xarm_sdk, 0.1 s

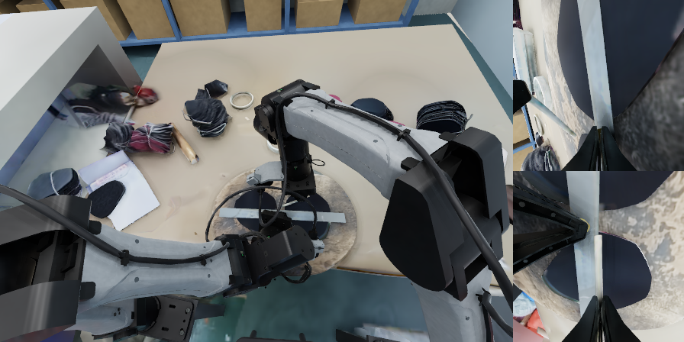R 287 -24 74, -19 -17 -97, 97 12 -21, 5. L 247 14 31, 78 -16 -61, -61 6 -79, 4. Camera 55 -1 556, 51 16 -85, 17 -98 -9
right.set_servo_cartesian([286.5, -24.0, 74.2, -167.7, 8.2, 98.7])
right.set_gripper_position(42)
left.set_servo_cartesian([247.4, 13.8, 31.1, -127.7, -2.7, -99.5])
left.set_gripper_position(37)

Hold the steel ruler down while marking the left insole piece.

right.set_servo_cartesian([286.5, -24.0, 74.2, -167.6, 8.2, 98.7])
right.set_gripper_position(0)
left.set_servo_cartesian([248.7, 16.4, 41.9, -126.3, -3.6, -99.0])
left.set_gripper_position(0)
